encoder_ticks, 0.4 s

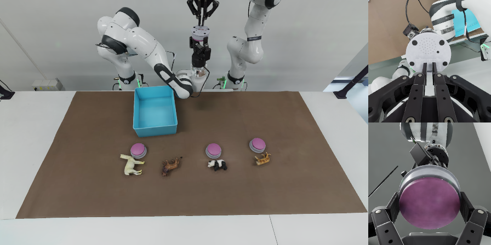R joints 12 37 49 -123 137 38 30, 261 75 483, 2 -4 100, -86 -52 0, 79. L joints -53 -13 -4 -80 0 66 -37, 246 76 524, 0 2 -100, -29 -96 -2, 12. Camera 1052 -27 891, -58 3 -81, 2 100 2
2180,2470,2610,652,3607,2475,2393,79,1444,1897,1999,1142,2048,2800,1626,12

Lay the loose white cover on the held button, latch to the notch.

2180,2470,2610,652,3607,2475,2393,39,1444,1880,1999,1104,2047,2821,1627,12
